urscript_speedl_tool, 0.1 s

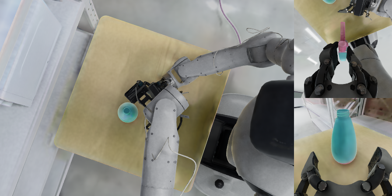R -24 1376 127, -82 2 -58, -58 0 82, 120. L 59 1113 72, 0 100 0, 72 0 69, 16. Camera 1452, 1 99 11, 100 -1 0

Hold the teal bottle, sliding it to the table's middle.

speedl(in_tool([-0.002, 0.000, 0.105, 0.00, 0.00, 0.00]), a=5) # right
rq_move(0) # right
speedl(in_tool([0.007, -0.016, -0.008, 0.06, 0.03, 0.00]), a=5) # left
rq_move(255) # left
